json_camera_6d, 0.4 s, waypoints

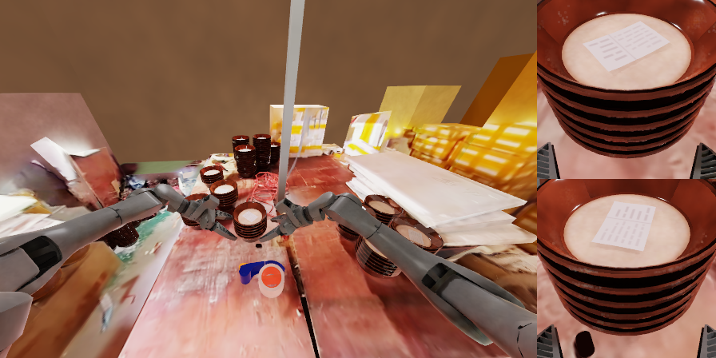R -6 243 719, -65 45 61, 42 -46 78, 119. L -170 237 732, 68 51 52, 27 49 -83, 119. Base. Camera 644, 0 -86 -51
{"right": {"position": [-0.006, 0.243, 0.719], "rotation": [-0.635, -0.764, -0.112, 0.415, -0.460, 0.785], "gripper": 0.119}, "left": {"position": [-0.170, 0.237, 0.732], "rotation": [0.683, -0.703, -0.197, 0.265, 0.491, -0.830], "gripper": 0.119}, "base": [0.000, 0.000, 0.000]}

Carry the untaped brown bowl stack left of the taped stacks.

{"right": {"position": [-0.008, 0.246, 0.721], "rotation": [-0.630, -0.768, -0.118, 0.414, -0.460, 0.785], "gripper": 0.119}, "left": {"position": [-0.168, 0.238, 0.733], "rotation": [0.677, -0.709, -0.199, 0.262, 0.483, -0.835], "gripper": 0.119}, "base": [-0.001, 0.000, 0.000]}
